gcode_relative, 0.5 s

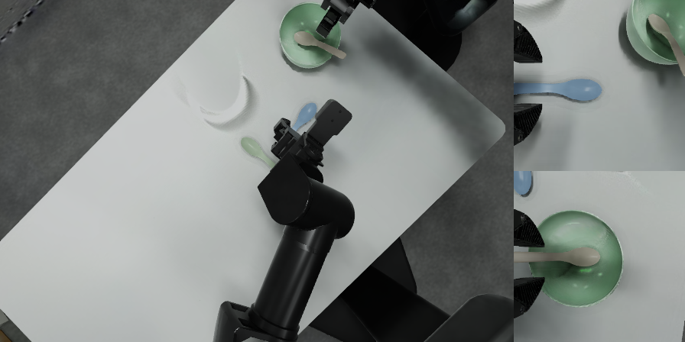R 473 -311 159, 9 -5 -99, 20 -98 6, 32. L 351 -109 82, 26 -36 -90, -96 -19 -20, 44. Camera 306 51 880, 5 -4 -100, -67 -74 0

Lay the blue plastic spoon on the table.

T1 G91 G1 X0.0 Y0.0 Z0.0 A0.0 B0.0 C0.0 S32.6
T2 G91 G1 X-4.3 Y4.4 Z25.1 A-0.1 B0.0 C0.0 S44.3
